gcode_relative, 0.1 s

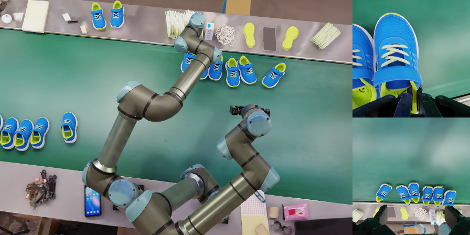R 371 -270 437, 50 -2 -86, -1 100 -3, 88. L 819 11 57, 2 14 -99, 20 97 14, 8. Camera -132 -39 1714, 32 4 -95, 12 -99 0

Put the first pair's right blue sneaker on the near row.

T2 G91 G1 X0.0 Y0.0 Z0.0 A0.0 B0.0 C0.0 S0.4
